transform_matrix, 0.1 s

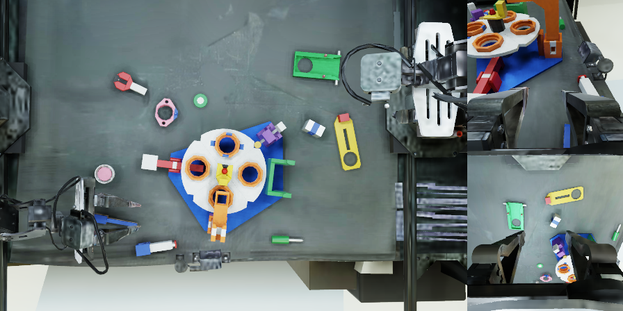R -6 -292 242, 0 10 -100, -100 1 0, 57. L -216 157 71, -1 -89 -45, -100 5 -7, 37. Camera -122 0 852, 3 -6 -100, 0 -100 6
right matrix: -0.006 -1.000 0.002 -0.006 -0.995 0.006 0.096 -0.292 -0.096 -0.001 -0.995 0.242; gripper: 0.057
left matrix: -0.081 -0.997 -0.013 -0.216 -0.452 0.048 -0.891 0.157 0.888 -0.067 -0.454 0.071; gripper: 0.037

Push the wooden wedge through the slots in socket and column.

right matrix: -0.006 -1.000 0.002 -0.006 -0.995 0.006 0.095 -0.292 -0.095 -0.002 -0.995 0.242; gripper: 0.058
left matrix: -0.115 -0.992 -0.053 -0.219 -0.563 0.109 -0.819 0.197 0.819 -0.064 -0.571 0.058
